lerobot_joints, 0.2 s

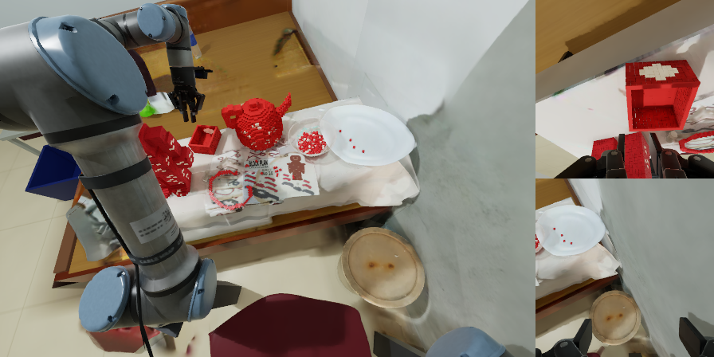R joints 58 -145 115 -84 -76 -29, 266 -334 413, 47 -1 -88, -1 -100 1, 87. L joints -68 -126 -72 -105 101 16, 555 530 116, -57 -2 -82, 3 -100 1, 29. Camera 121 27 654, 42 25 -88, 27 -95 -14
{"right_j1.pos": 57.7, "right_j2.pos": -145.0, "right_j3.pos": 114.7, "right_j4.pos": -84.3, "right_j5.pos": -76.0, "right_j6.pos": -29.3, "right_grip.pos": 99, "left_j1.pos": -68.5, "left_j2.pos": -125.9, "left_j3.pos": -71.7, "left_j4.pos": -105.5, "left_j5.pos": 101.2, "left_j6.pos": 16.4, "left_grip.pos": 33}

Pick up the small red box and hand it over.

{"right_j1.pos": 57.7, "right_j2.pos": -145.0, "right_j3.pos": 114.7, "right_j4.pos": -84.3, "right_j5.pos": -76.0, "right_j6.pos": -29.3, "right_grip.pos": 99, "left_j1.pos": -68.5, "left_j2.pos": -128.7, "left_j3.pos": -69.1, "left_j4.pos": -107.4, "left_j5.pos": 101.3, "left_j6.pos": 15.3, "left_grip.pos": 32}
